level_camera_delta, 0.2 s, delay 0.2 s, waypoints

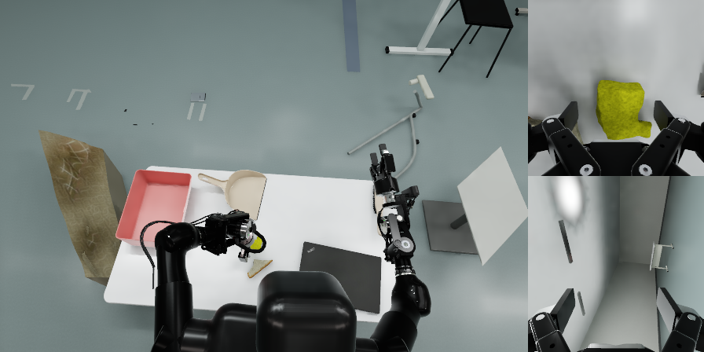R 407 921 631, -13 -23 96, 0 97 24, 87. L -33 1261 392, 14 99 8, 21 -11 97, 87. Camera 1278, 1 87 49, 100 -2 0

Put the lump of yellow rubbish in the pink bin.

L499507499500500499500
